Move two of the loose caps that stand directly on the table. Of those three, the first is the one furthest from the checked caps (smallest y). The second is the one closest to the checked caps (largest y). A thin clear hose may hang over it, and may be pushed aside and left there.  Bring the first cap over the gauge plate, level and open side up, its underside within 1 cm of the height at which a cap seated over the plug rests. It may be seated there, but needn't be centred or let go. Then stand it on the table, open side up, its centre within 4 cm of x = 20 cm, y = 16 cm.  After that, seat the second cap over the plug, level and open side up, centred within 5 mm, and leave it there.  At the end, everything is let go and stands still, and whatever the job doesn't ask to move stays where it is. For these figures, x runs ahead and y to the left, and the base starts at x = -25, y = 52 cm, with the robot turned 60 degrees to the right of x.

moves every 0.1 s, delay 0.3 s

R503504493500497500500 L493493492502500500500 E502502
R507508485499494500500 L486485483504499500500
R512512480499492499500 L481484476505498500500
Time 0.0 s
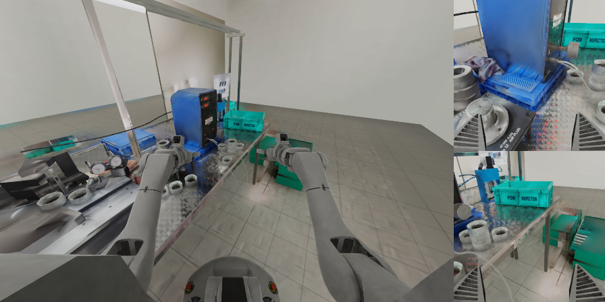C530 R560612444496542591600502503119e555593285 L445615442497544590600502502119e438593283 E500530

R512514478499490499500 L482485474506498500500
R513514479499490499500 L481485475506497500500
R514512479499490499500 L481483475506497500500
R513512478499489498500 L481481475506497500500
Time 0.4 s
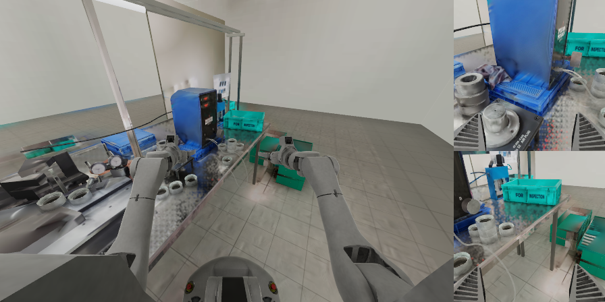C530 R562615437485542589599503515119e563595281 L439607434495537593600502505119e437596276 E500530

R513512478499489498500 L481481475506497500500
R510508486500494499500 L489490484503499500500
R510510486499494499500 L489490484503499500500
R508511481499491500500 L485483479505498500500
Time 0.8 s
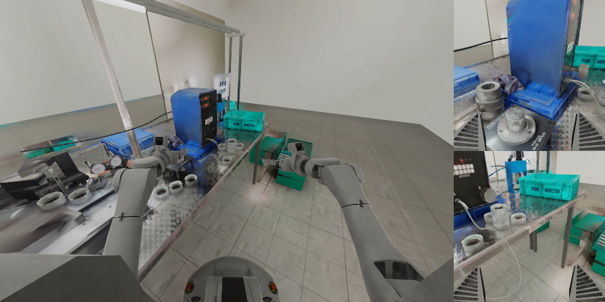C530 R566619429472544586595502530119e575597276 L431598425490529595600502509119e436599265 E500530

R514513478499490499500 L481480475506497500500
R509510486499494499500 L490490484504498500500
R509509486500494499500 L490489484504499500500
R508509482500490499500 L484483479505498501500
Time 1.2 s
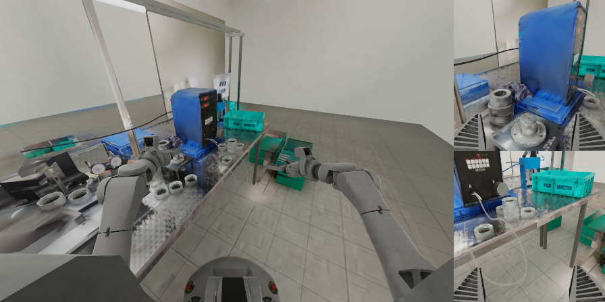C530 R569623422463544582591502541119e583597272 L424592417488523597599501512119e436601257 E500530

R513513478499489498500 L481480475506497501500
R510508486499494499500 L490489484504499500500
R510508486500494499500 L489489484504499500500
R509510482500491499500 L484483480505498500500
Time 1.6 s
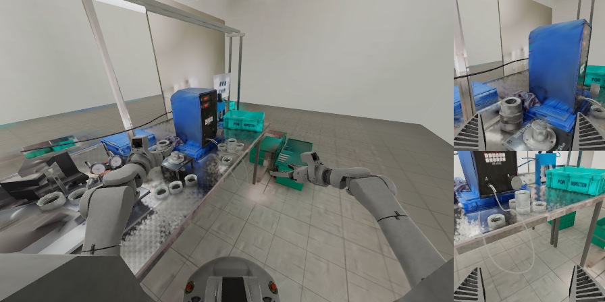C530 R572627415453545576585501552119e591595269 L418585409484516598599501516119e436601248 E500530

R513513479499490499500 L482480476506497501500
R509507487499494499500 L490489484504498501500
R509506487500494499500 L490489484504499500500
R508508482500491500500 L484483479505498500500
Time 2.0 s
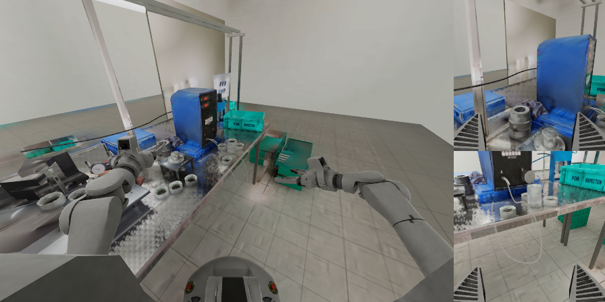C530 R574630408445546570579501561119e596593268 L412579402481509598598501519119e437601241 E500530

R512511481500490499500 L482480476506497501500
R512509482500491499500 L483481477506497501500
R510507484500492499500 L484484479505498501500
R508506487500493499500 L487486482504499501500
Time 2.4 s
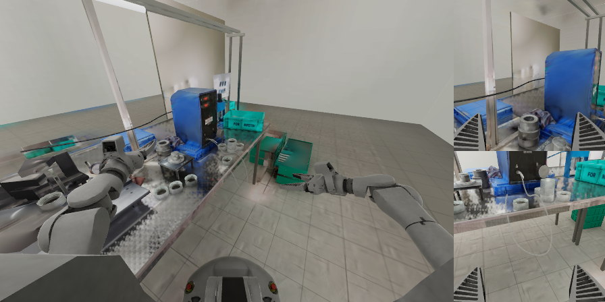C530 R578634402438547563572501570119e600591268 L407572395478502598598500522119e438600233 E500530

R504502494500496499500e512491502 L494493490
R504502496500497500500e513491501 L495494492502499500500
R508503494501496499500 L494492491503499500500
R507502494501496499500 L493492490
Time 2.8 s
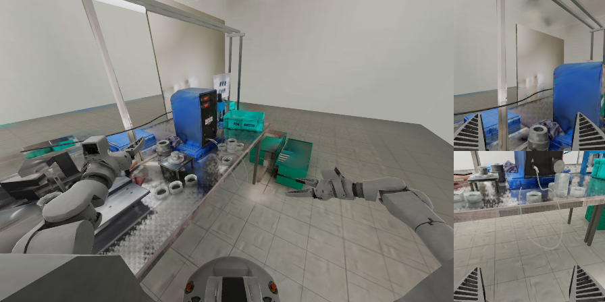C530 R579636396433547557565501576119e604588270 L401567388476497597597500524119e439599227 E500530

R504501496500497499500 L495494492502499500500
R503501497 L497495494
R502501497500498500500e510492499 L497496495e493497493
R502502496e511491500 L496496495501499501500e492496492
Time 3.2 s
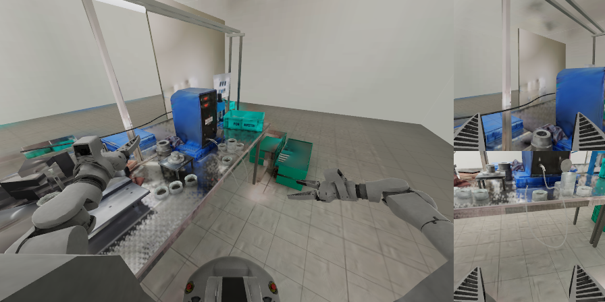C530 R582638394430548553561500579119e607586270 L399564385475493597597500525119e440599224 E500530

R509500499501499498500 L495497495
R505500499 L496497495501500501500
R502500498500498500500 L496496495
R501500498 L499497497
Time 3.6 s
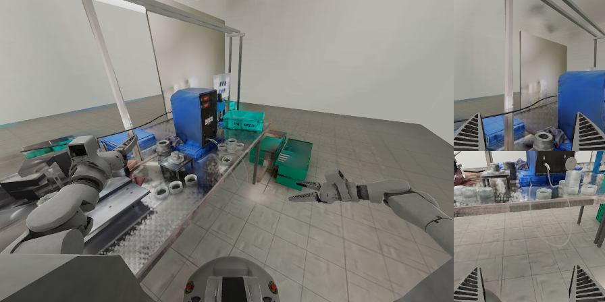C530 R582639392429548552559500581119e609584271 L398563383474492596597500526119e439598222 E500530

Re505495500 L500499499
Re505496499
R504499502
R503498502
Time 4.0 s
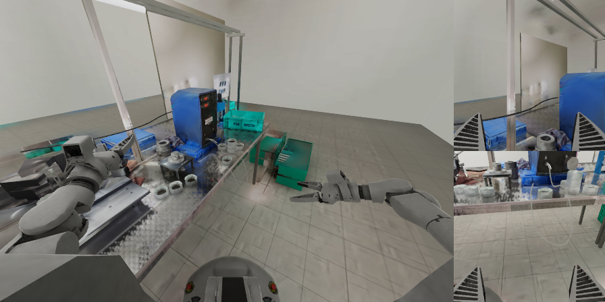C530 R582639391428548550557501582119e609583271 L397561382474491596597500526119e439598221 E500530

R502499501
hold
hold
hold
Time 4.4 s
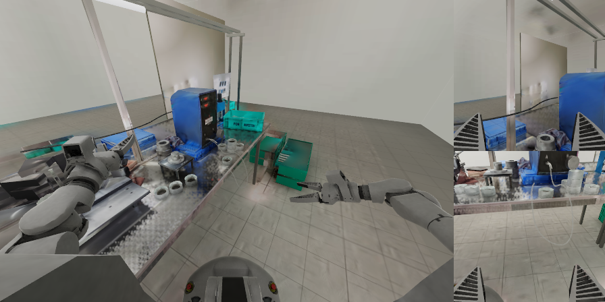C530 R583639392428548550557500582119e611583273 L397562382474492596597500526119e440598222 E500530

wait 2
B504498503
B509495507
B513493510
B516490512
B518489513
B519488514
B519488514
B519488514
B519488514
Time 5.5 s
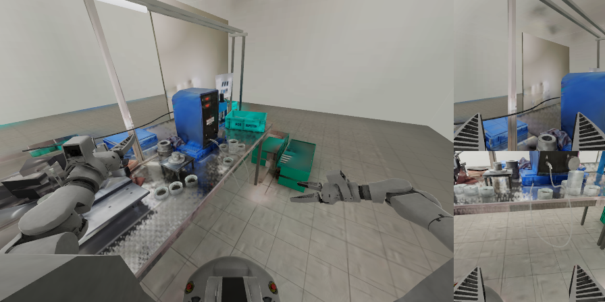C531 R581641389428548550558500582119e609585269 L395564380474492596597500526119e437600219 E500530

B520488514
B520488514
B520487513
B520487513
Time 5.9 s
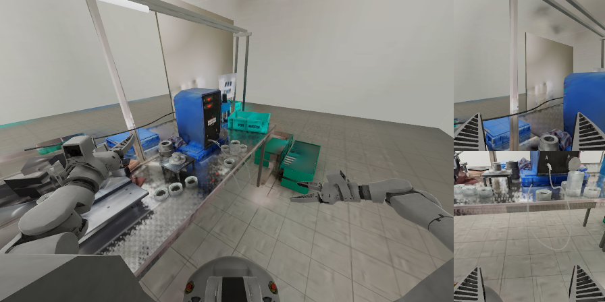C530 R582638390428548550557500582119e610582270 L396561381474492596597500526119e439597220 E500530

B519487513
B519488514
B519488514
B519488514
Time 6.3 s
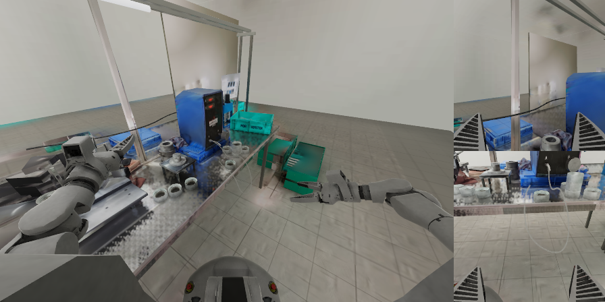C530 R581638391428548550557500582119e610582271 L396561381473492596596500527119e439597220 E500530

B519488513
B519488514
B519488514
B519488514
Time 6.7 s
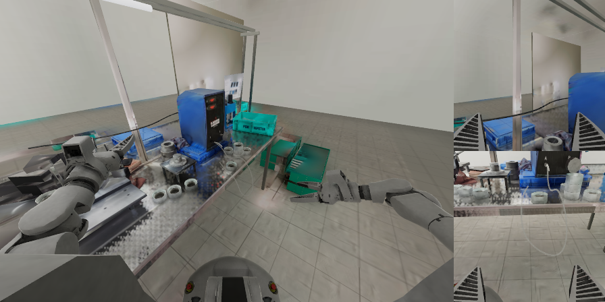C531 R584638390428548550557500582119e612582270 L398561380474492596597500526119e441597219 E500530

B519487514
B519487514
B519487514
B519487513
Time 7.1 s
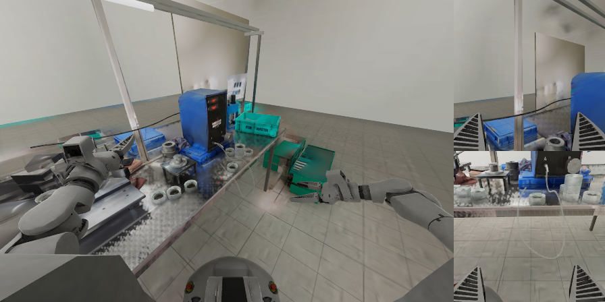C530 R583638392428548550557500582119e612582273 L398561381473492596596500527119e441596221 E500530

B520488513
B520488513
B520488514
B519488514
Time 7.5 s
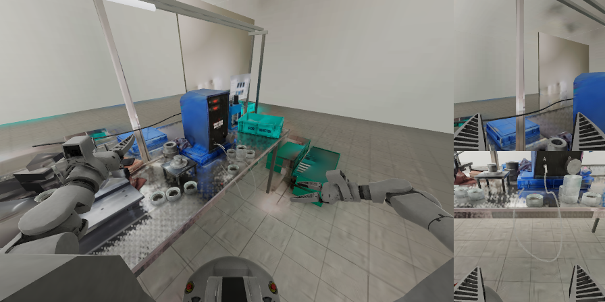C530 R584637392428548550557500582119e612581272 L398560382474492596596500526119e441596221 E500530

B519488514
B519487514
B519487514
B519487514
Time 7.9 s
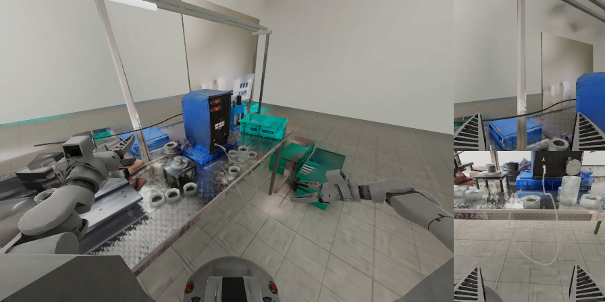C529 R581634390428548550557500582119e609578270 L395557381474492596597500526119e438593220 E500530

B519487513
B519488513
B519488513
B519488514
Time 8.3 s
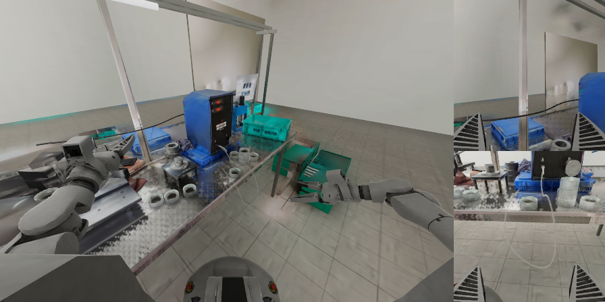C530 R583639391428548550557500582119e611583271 L397562380473492596596500527119e440598220 E500530

B519488514
B519487514
B519487514
B519487514
